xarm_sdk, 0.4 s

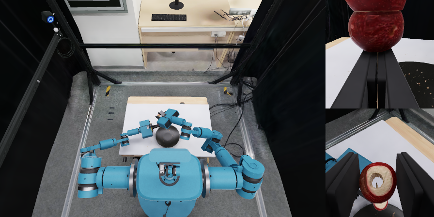R 446 69 302, 50 62 -61, 78 -63 0, 27. L 448 70 110, 27 -96 0, -96 -27 0, 1. Camera -99 18 1387, 49 2 -87, 1 -100 -1
right.set_servo_cartesian([446.2, 68.6, 301.8, -179.8, -52.2, 51.0])
right.set_gripper_position(322)
left.set_servo_cartesian([447.6, 70.4, 110.4, -153.0, -89.7, -101.4])
left.set_gripper_position(8)

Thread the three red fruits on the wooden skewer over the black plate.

right.set_servo_cartesian([447.0, 70.1, 298.3, -180.0, -52.3, 50.9])
right.set_gripper_position(301)
left.set_servo_cartesian([451.0, 71.8, 112.9, -94.2, -89.6, -159.8])
left.set_gripper_position(0)
